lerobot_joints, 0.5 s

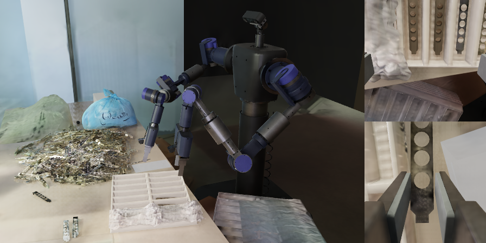R joints 165 -99 -135 -42 32 90 70, 590 67 84, 32 9 -94, -28 -94 -18, 19. L joints 41 79 -77 -98 -25 133 -26, 525 383 175, 14 -3 -99, -18 -98 0, 85. Camera 979 1676 879, -32 -88 -34, -94 34 0
{"right_j1.pos": 165.4, "right_j2.pos": -99.4, "right_j3.pos": -135.1, "right_j4.pos": -41.6, "right_j5.pos": 32.4, "right_j6.pos": 89.6, "right_j7.pos": 69.9, "right_grip.pos": 21, "left_j1.pos": 41.4, "left_j2.pos": 78.7, "left_j3.pos": -77.5, "left_j4.pos": -97.6, "left_j5.pos": -24.8, "left_j6.pos": 133.3, "left_j7.pos": -25.9, "left_grip.pos": 94}

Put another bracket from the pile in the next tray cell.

{"right_j1.pos": 165.4, "right_j2.pos": -109.1, "right_j3.pos": -131.5, "right_j4.pos": -35.4, "right_j5.pos": 37.9, "right_j6.pos": 82.8, "right_j7.pos": 77.7, "right_grip.pos": 16, "left_j1.pos": 41.7, "left_j2.pos": 78.9, "left_j3.pos": -77.2, "left_j4.pos": -97.5, "left_j5.pos": -24.7, "left_j6.pos": 133.0, "left_j7.pos": -25.8, "left_grip.pos": 95}
